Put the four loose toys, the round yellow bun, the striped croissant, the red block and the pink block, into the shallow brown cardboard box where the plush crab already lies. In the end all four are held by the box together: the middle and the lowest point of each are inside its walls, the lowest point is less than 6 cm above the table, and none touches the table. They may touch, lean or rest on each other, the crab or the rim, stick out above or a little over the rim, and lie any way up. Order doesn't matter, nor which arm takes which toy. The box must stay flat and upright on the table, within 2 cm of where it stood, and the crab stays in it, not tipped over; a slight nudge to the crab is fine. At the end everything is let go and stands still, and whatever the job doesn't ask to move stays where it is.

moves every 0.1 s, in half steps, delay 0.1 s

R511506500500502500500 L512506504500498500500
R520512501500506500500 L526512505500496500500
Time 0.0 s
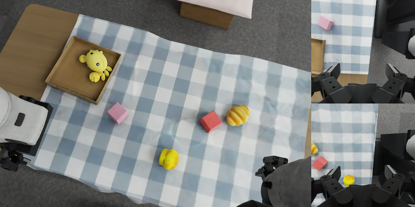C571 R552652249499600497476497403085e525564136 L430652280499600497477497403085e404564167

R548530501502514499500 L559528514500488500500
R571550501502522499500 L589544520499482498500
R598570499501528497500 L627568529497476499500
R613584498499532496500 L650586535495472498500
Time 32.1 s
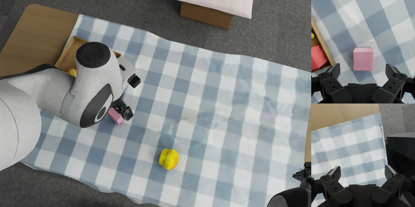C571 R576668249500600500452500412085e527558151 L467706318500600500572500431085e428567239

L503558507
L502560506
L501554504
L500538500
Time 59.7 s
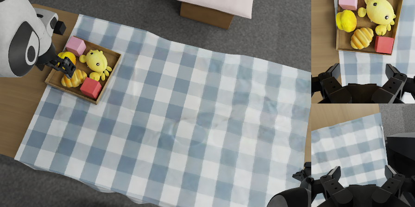C571 R576668249500600500452500412085e527558151 L424686340500600500595500470085e418564237

hold
hold
hold
hold
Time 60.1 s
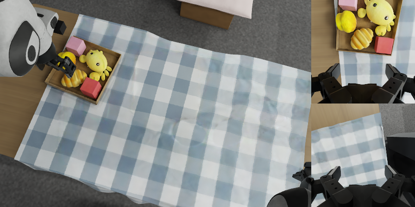C571 R576668249500600500452500412085e527558151 L424685340500600500595500470085e418565237

hold
hold
hold
hold
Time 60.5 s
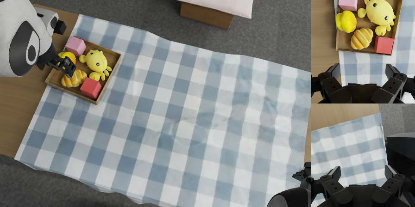C571 R576668249500600500452500412085e527558151 L424685340500600500595500470085e418565237

hold
hold
hold
hold
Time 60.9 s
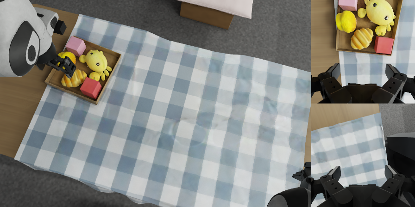C571 R576668249500600500452500412085e527558151 L424685340500600500595500470085e418565237

done
